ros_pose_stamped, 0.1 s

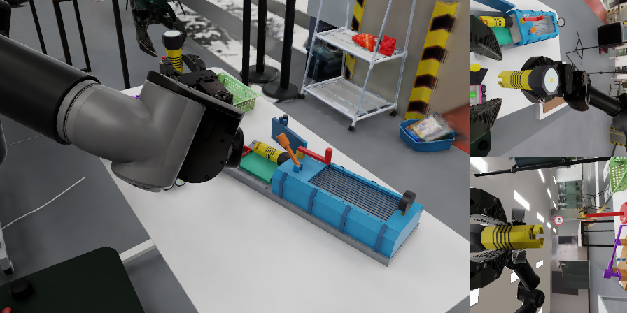R 412 29 318, 6 99 8, -100 6 1, 33. L 417 82 309, -7 -86 -51, -100 8 0, 58. Camera 63 -853 722, 40 70 -59, 87 -50 0
right_pose: {position: {x: 0.4122, y: 0.0287, z: 0.3180}, orientation: {x: -0.461, y: 0.496, z: 0.506, w: 0.535}}
right_gripper: {position: 0.0331}
left_pose: {position: {x: 0.4172, y: 0.0817, z: 0.3094}, orientation: {x: 0.587, y: -0.639, z: 0.336, w: 0.366}}
left_gripper: {position: 0.0579}

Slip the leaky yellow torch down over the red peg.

right_pose: {position: {x: 0.4124, y: 0.0287, z: 0.3177}, orientation: {x: -0.461, y: 0.496, z: 0.507, w: 0.534}}
right_gripper: {position: 0.0000}
left_pose: {position: {x: 0.4166, y: 0.0770, z: 0.3064}, orientation: {x: 0.587, y: -0.639, z: 0.335, w: 0.366}}
